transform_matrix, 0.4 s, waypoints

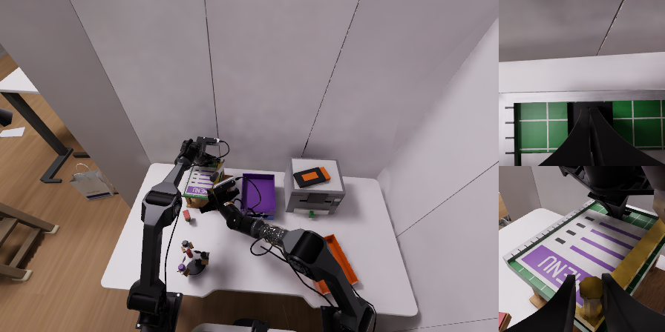R 398 188 156, 72 58 -38, 62 -79 -2, 18. L 570 255 118, 42 -1 -91, -4 -100 0, 0. Camera -99 12 972, 62 4 -79, 8 -100 2
right matrix: 0.311 0.616 0.724 0.398 0.216 -0.788 0.577 0.188 0.926 -0.023 -0.378 0.156; gripper: 0.018
left matrix: 0.906 -0.036 0.422 0.570 -0.034 -0.999 -0.013 0.255 0.422 -0.003 -0.907 0.118; gripper: 0.000

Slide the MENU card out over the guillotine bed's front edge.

right matrix: 0.276 0.610 0.743 0.405 0.198 -0.792 0.577 0.186 0.941 -0.012 -0.339 0.176; gripper: 0.014
left matrix: 0.904 -0.036 0.425 0.570 -0.034 -0.999 -0.013 0.255 0.425 -0.003 -0.905 0.119
